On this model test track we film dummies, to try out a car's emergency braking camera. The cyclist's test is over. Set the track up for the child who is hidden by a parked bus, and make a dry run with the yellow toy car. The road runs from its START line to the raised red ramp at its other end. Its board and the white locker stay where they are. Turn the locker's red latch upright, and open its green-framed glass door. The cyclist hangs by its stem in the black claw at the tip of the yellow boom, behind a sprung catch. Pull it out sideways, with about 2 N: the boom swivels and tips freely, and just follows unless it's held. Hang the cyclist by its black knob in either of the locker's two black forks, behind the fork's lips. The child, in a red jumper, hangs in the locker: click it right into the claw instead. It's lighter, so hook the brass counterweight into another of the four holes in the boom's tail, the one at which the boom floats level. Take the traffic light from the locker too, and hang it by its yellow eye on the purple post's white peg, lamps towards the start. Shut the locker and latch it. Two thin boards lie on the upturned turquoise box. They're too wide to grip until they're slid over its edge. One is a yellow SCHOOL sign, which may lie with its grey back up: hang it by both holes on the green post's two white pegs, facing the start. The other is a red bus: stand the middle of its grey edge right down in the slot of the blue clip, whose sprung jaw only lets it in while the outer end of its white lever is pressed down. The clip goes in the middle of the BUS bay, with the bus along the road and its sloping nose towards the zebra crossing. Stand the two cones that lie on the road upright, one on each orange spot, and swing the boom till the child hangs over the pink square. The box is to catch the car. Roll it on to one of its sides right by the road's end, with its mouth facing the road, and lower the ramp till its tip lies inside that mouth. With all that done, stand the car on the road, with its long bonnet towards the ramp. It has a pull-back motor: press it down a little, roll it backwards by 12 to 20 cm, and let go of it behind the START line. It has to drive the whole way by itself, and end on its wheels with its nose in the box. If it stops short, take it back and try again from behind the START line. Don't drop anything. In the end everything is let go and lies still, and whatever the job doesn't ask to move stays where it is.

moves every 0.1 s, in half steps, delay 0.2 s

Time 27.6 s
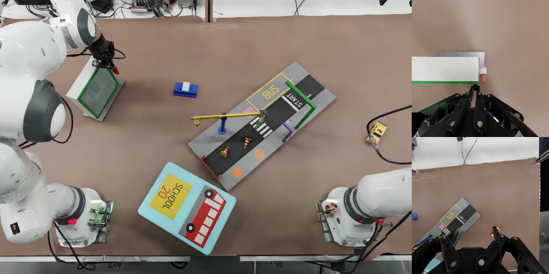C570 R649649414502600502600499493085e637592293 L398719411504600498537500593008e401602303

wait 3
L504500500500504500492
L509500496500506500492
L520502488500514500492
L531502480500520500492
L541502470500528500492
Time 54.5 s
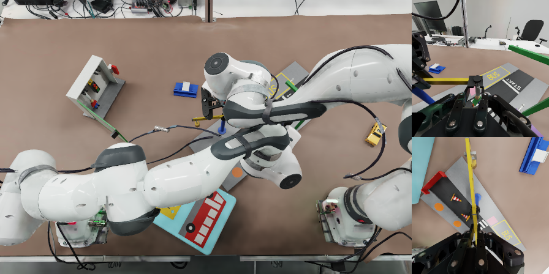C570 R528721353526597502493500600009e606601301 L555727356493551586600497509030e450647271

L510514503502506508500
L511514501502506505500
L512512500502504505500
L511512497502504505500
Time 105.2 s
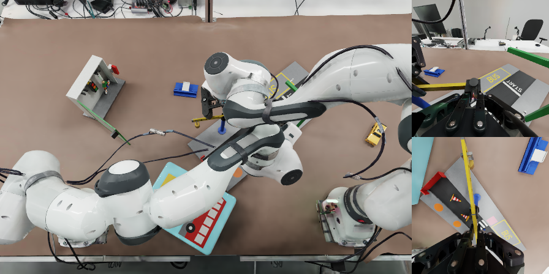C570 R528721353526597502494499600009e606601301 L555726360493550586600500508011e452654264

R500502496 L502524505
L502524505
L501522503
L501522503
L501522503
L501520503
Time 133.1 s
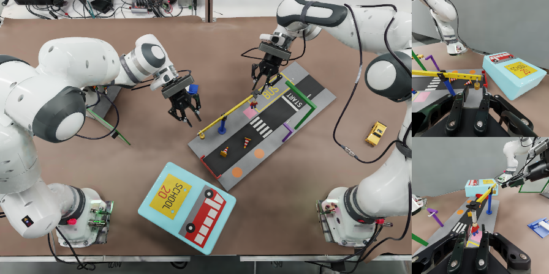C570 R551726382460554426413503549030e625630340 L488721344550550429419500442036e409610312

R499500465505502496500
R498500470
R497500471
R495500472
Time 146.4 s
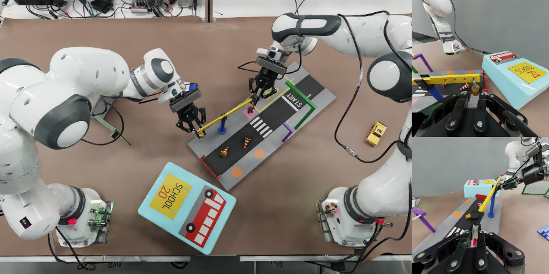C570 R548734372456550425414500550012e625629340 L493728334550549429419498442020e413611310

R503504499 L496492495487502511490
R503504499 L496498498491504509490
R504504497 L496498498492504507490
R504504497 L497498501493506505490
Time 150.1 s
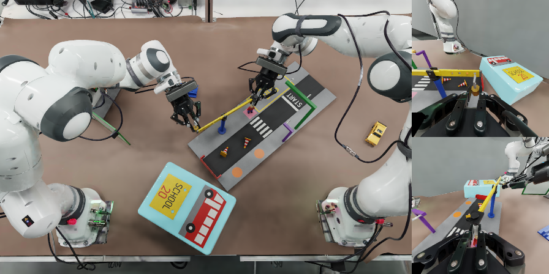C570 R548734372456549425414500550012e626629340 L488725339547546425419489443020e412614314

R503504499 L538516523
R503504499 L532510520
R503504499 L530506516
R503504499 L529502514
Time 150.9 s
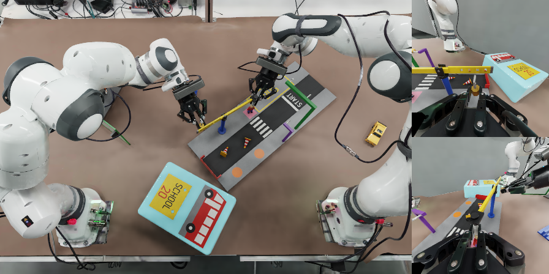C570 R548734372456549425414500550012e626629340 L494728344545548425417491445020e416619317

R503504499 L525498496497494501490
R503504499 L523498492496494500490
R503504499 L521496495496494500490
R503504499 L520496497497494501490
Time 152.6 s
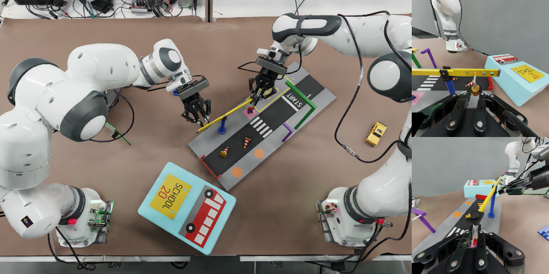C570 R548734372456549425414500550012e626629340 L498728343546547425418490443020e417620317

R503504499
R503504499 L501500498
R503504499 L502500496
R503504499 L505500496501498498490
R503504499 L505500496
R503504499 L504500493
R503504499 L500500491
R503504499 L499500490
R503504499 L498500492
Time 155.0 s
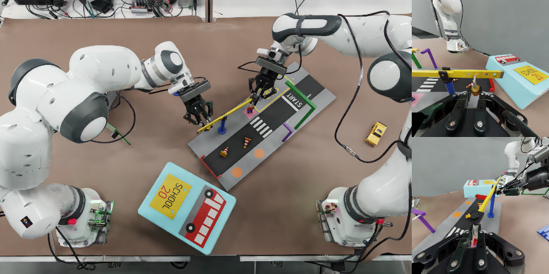C570 R548734372456549425414500551012e626629340 L500729342547548426419490442020e418620316

R504504497 L497494494
R504504497 L498494495
R504504497 L500496496
R506504497 L502496496
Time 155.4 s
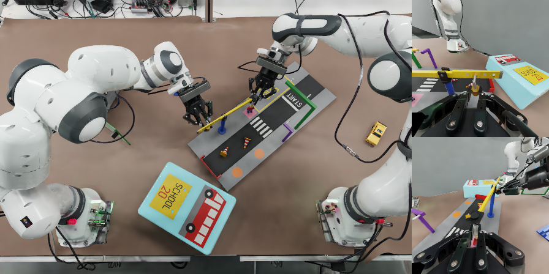C570 R548734372456549425414499551012e626629340 L500729342548548426419490442020e417619316

R506504497
R506504497
R506504497 L497500505
R506504497 L493502512
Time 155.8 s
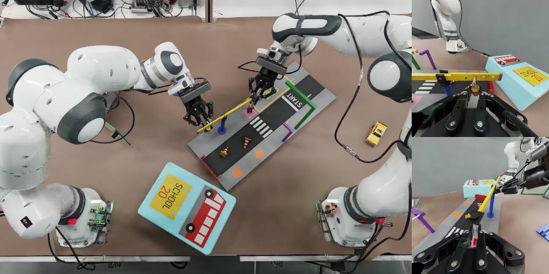C570 R547734373455549425414499551012e626629340 L501728339547547425418491443020e417619315

R506504497 L491502516
R506504497 L492502514
R506504497 L494502511
R506504497 L497502505
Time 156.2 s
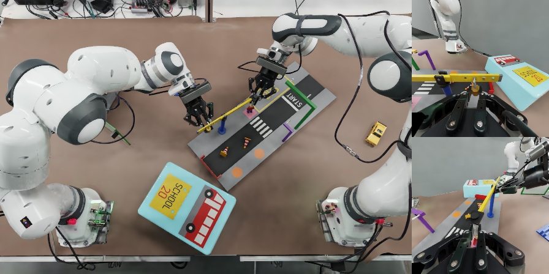C570 R547734373455549425414499551012e626629340 L500728340547548426419491442020e417619315

R506504497
R506504497
R506504497
R506504497
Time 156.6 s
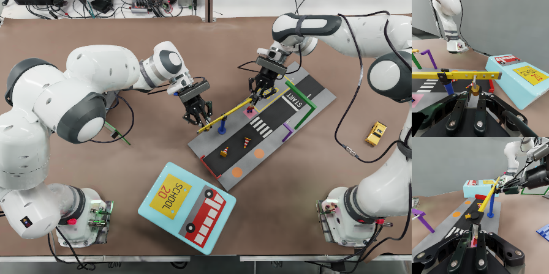C570 R547734373455549425414499551012e626629340 L500728341548547426419491442020e417619315

R506504497 L504502497
R506504497 L505502496
R506504497 L505502496
R506504497 L506502494500498500490
R506504497 L506502494
R506504497 L508502493
R506504497 L508502493500496500490
R506504497 L509502491
R506504497 L509502491502494501490
R506504497 L509502491502494501490
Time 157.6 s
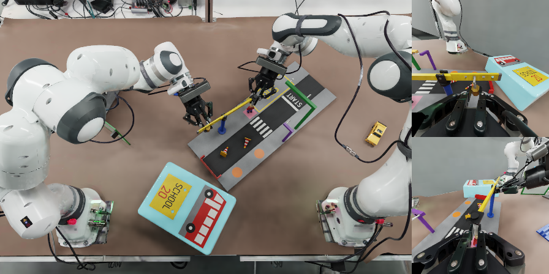C570 R547734373455549425414499551012e626629340 L500728340548547426419491442020e417619315

R506504497 L508502493502494501490
R506504497 L507502495502494501490
R506504497 L505502498
R506504497 L505502498
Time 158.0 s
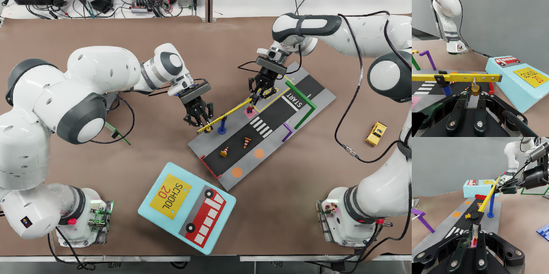C570 R547734372455549425414499551012e626629340 L501728339548546426419490442020e417619315

R506504497 L505502498
R506504497 L504500497
R506504497 L504496497
R506504497 L501494498
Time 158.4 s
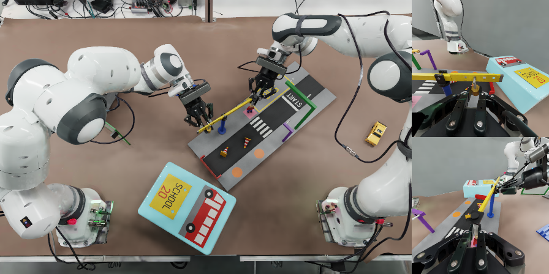C570 R547734372455549425414499551012e626629340 L501729339549547427420490440020e417618315

R506504497 L500496500
R506504497
R506504497
R506504497
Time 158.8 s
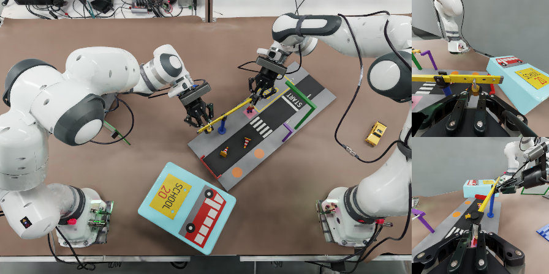C570 R547734372455549425414499551012e626629340 L501728339550547427421491440020e417617314

R506504497
R506504497
R506504497 L501504503
R506504497 L501504503
R506504497 L501506503
R506504497 L501508503
R506500497 L501510503502502496490
R507496495 L503512504505502496490
R507492495 L502514505506504494490
R508488493 L503514504505504491490
R509484491 L503514504506504489490
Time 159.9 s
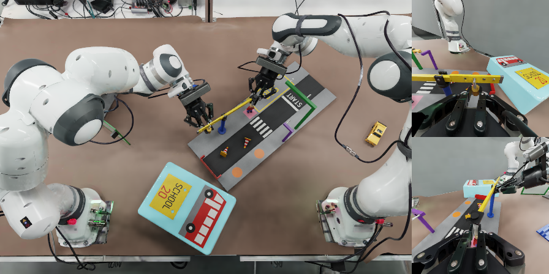C570 R547734372455549425414499551012e626629340 L501729339550548428421492440020e417617314

R509480491 L504516505507504488490
R512476491 L504516505507506488490
R511472492 L504516505506506489490
R511472492 L503514504505504491490
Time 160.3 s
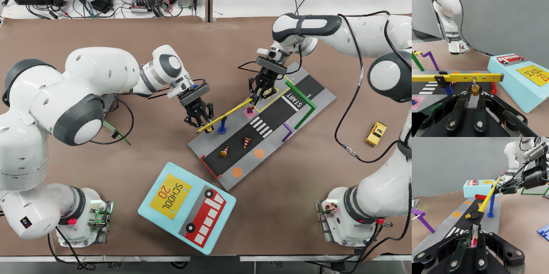C570 R548734372456549425414500551012e626629340 L501729340551548429420497440020e417617314

R508472493 L503514504504504493490
R508472493 L503514504503504495490
R507472495 L501514503
R507472495 L501514503
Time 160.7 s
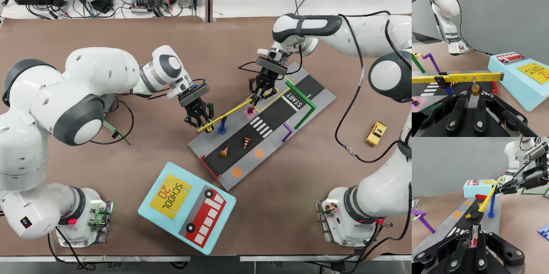C570 R548734372456550425414500551012e626628339 L502729340552548429419500441020e417617314

R507474495 L501512503
R508480493 L501510503
R506488494 L501506503
R503496495
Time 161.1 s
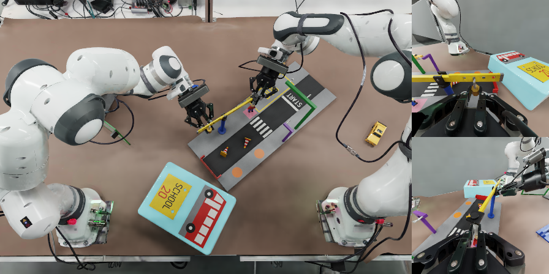C570 R548731372456551426414499551012e626627338 L502731340552547429419501441020e417618314

hold
hold
R499504502
R499504502
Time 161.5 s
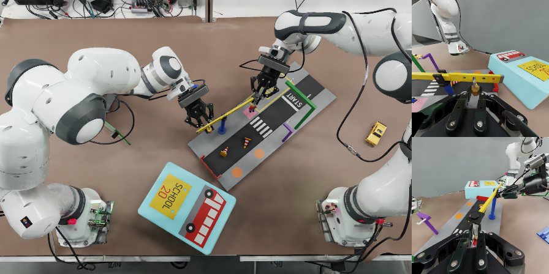C570 R549730371457550425413500550012e626625337 L502731340552547429419502442020e417618315

R498502504
R498504504
R498504504
R498504504
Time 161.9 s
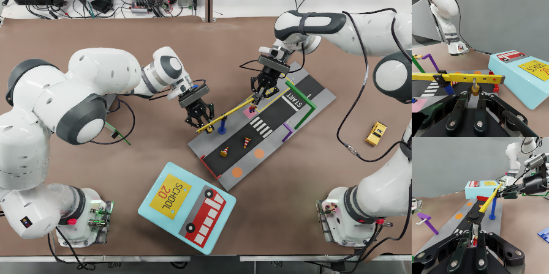C570 R549730371457550425414500550012e626625337 L502731340552547429419502442020e417619315

R498504504
R498502504
R498502504
R498502504
R498500504
R497500505500500500514 L496500500499500502516
R497500505500500500514 L496500500499500502516
R498500504500500500514 L497500501499500502516
R496498503499500502506 L497500501499498502511
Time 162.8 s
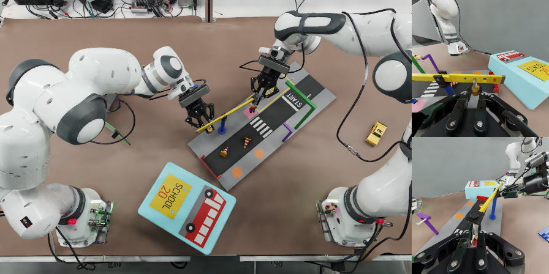C570 R549730371457550425413500550019e626626338 L502731340552547428418502442024e417619315

R495498497
R496496495
R496496495
R495496497
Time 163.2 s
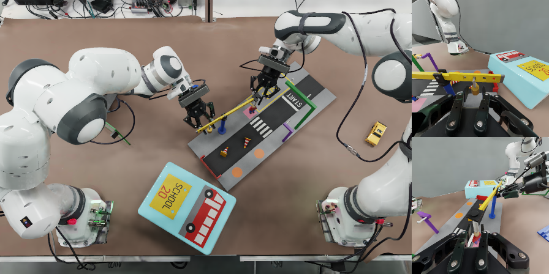C570 R549731372457550425414500550026e626626338 L502731340551547429419501442036e417619315

R496496498
hold
hold
hold
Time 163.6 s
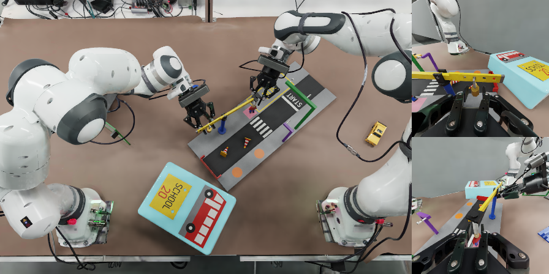C570 R549730371456549425413500550026e626626338 L502731340551547429419501442036e417619315

hold
hold
hold
hold
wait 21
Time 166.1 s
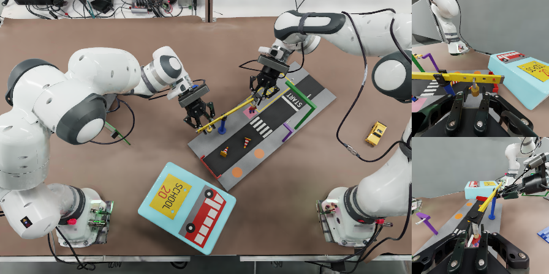C570 R549730371456549425414500550026e627626338 L502731340552547429419501441036e417618315

hold
R508500514 L492502514
R517500527 L483502527
R524500540 L474502538
R524502545 L469502545
R522508544 L469500545
R515516535 L474502540
R512520532 L476504535501508498500
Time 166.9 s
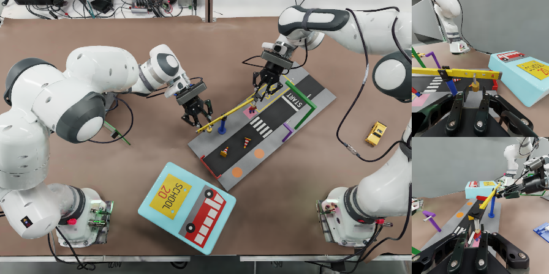C570 R553728376455550426414499551026e627627339 L499731344554547430420500439036e416618316

R511524526 L481508531503508499500
R511524526 L480510528503510499500
R512522525 L479514530504510500500
R513522526 L478516529504510502500
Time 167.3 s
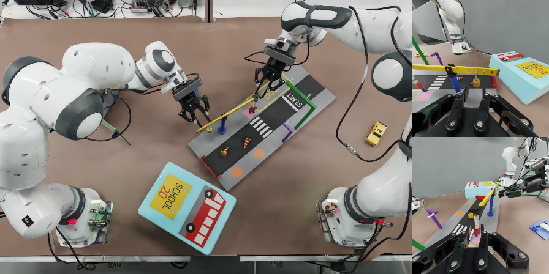C570 R554728380454549426414499552026e628629340 L497729348555546430421500438036e415618317

R513520523 L478516529504510502500
R510520519 L480518523502512501500
R507520513 L485518519502512501500
R506522510500496496500 L488520518502512501500
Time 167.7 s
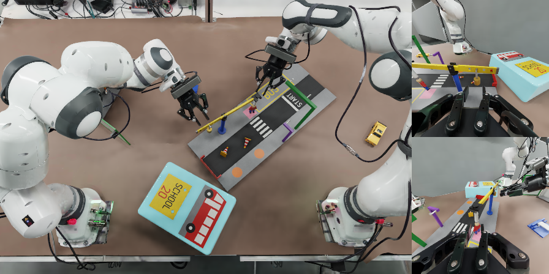C570 R555728382454549426414498552026e628631341 L495729349555546431422501438036e415618317

R505522507500496496500 L489522517504510502500
R505522507500496496500 L489524517504510502500
R502518505 L491520516502508501500
R498512504 L499512515503506499500
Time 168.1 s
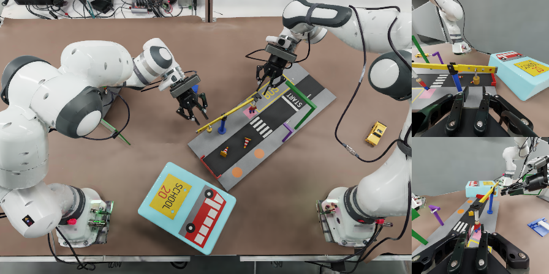C570 R556729383455550426414499551026e628632342 L494730350553547430420500440036e415619318

R495506502 L503504511
R496500500 L503498506
R498496499 L503494499
R500496500 L502494496
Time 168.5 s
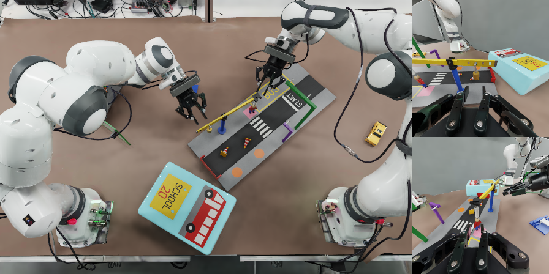C570 R556731383456550425414500550026e628634343 L494732352552547428419501442036e416622320

R501496498 L500494496
L498496495
R502498496 L498496495
R502498496 L498496495
R502498496 L498496495
R502498496 L498496495
R502498496 L498496495
R485480515500500500511 L492494498502494505500
R471460532500500500511 L486492501503486511500
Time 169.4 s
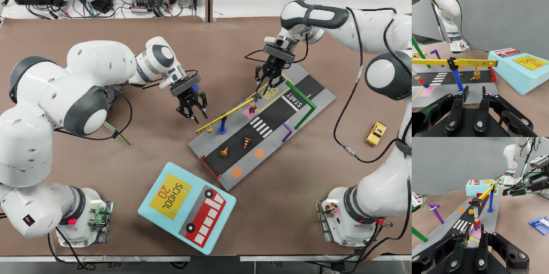C570 R556731384456550425413500550026e628634343 L494732352552547428418501442036e416622320

R469460536500500500511 L486494501503486511500
R467446527 L482494504506482515500
R467438514 L478492506505478516500
R466430504 L477494508506474519500
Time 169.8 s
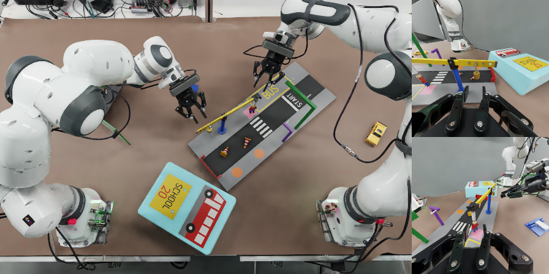C570 R553724386457550425413500550037e628634343 L493731352553549431421500439036e414619318

R466426486504502497500 L472492510505470523500
R467422468510504494500 L469490511509466525500
R464432444516506491500 L467488510509464525500
R463444421523508487500 L468486508507466524500
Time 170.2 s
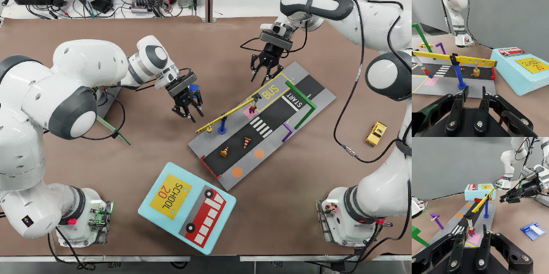C570 R549714386458551425413501549037e626630340 L489730354555557438428495431036e412614314

R472464426520508488500 L476488503504472518500
R475476416521510486500 L475490504504472518500
R476484414524512486500 L473492508506472519500
R481492430519512490500 L477494508505476516500
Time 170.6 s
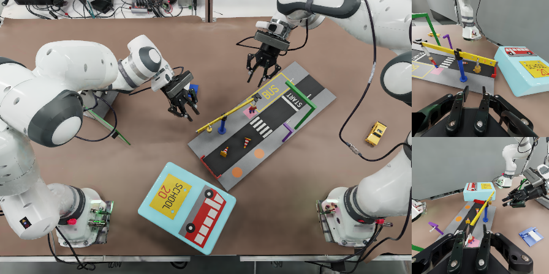C570 R543706377461561431413501550037e625617330 L485729355556564448438491422036e408608308

R479496425522510489500 L477492508505476516500
R475498420525512488500 L477490508505476516500
R472500421525512488500 L476492510505476516500
R471498411526512485500 L474490511506474519500
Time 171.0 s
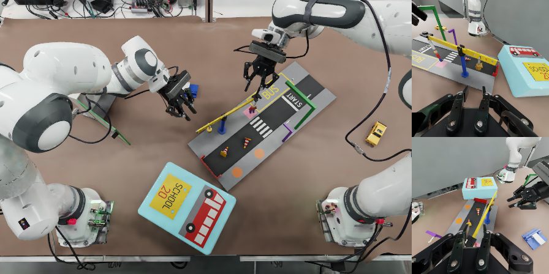C570 R540706367465571439415502552037e623606318 L483728356557569455447489416036e406604305

R472496410528512486500 L471488512506472522500
R479494429524512490500 L475488509505476516500
R480496428525512491500 L475484509505474516500
R480500428526512489500 L471486512506472519500
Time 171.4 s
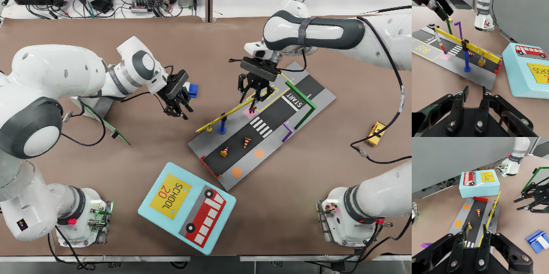C570 R534707354470580449416503554037e621598305 L480728357555575463457487411036e403601301

R484500446520510493500 L475488512505478516500
R482506438520510493500 L476486510506476515500
R481510435523510492500 L475486512505474516500
R482510445520510493500 L476488510506476515500
